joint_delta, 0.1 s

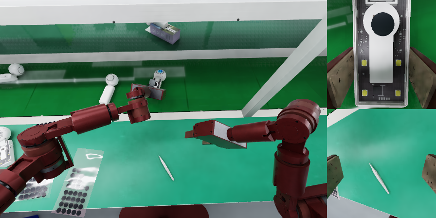R joints 140 -88 -102 -110 38 115 45, 412 -114 146, 22 49 -84, -10 -85 -52, 74. L joints 14 100 -2 -47 -26 51 -62, 701 52 36, 62 -17 -77, -26 -97 0, 44. Base. Head 0 60. Camera 227 5 675, 50 0 -87, 0 -100 0

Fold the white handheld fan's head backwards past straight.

R500500500500500500500501 L501501501504499497501456 B500500500
